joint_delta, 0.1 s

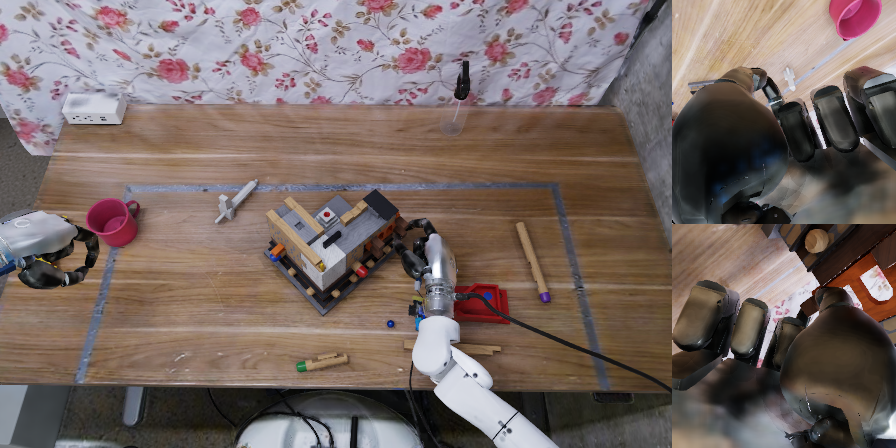R joints -48 -39 -43 -99 14 -18 -45, 627 -137 91, 68 67 -30, -70 72 0, 12, tips 4 -160 235, 4 -181 237, 9 -150 145, 31 -152 139, 49 -153 126. L joints 76 59 -39 -107 9 -28 -56, 447 398 273, -2 -26 -97, 100 -6 0, 0, tips -25 169 216, -27 176 217, -17 159 128, 3 163 122, 21 171 111. Camera 109 -12 1041, 49 1 -87, 2 -100 0

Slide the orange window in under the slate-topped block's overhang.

R488510509491486490504488t500500500i500500500m500500500 Lt500500500i500500500
